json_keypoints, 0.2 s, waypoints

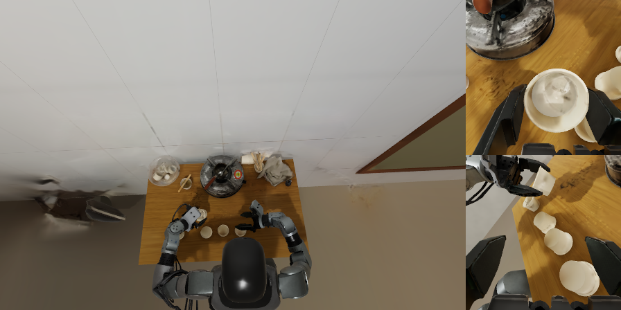R 224 7 125, 4 93 -37, 67 -30 -68, 81. L 261 186 94, 51 -57 -64, -77 -63 -5, 55. Camera 63 34 1166, 42 0 -91, -1 -100 -1
{"right": {"points": [218.8, -104.1, 169.0, 190.5, 22.5, 159.5, 257.6, -7.6, 90.8]}, "left": {"points": [199.9, 254.4, 171.3, 232.3, 162.1, 92.2, 290.3, 209.8, 96.0]}}

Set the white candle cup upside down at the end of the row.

{"right": {"points": [229.1, -108.1, 172.2, 202.5, 19.0, 183.3, 260.3, -2.4, 102.7]}, "left": {"points": [189.7, 243.1, 177.0, 242.4, 149.5, 118.6, 278.5, 178.6, 123.3]}}
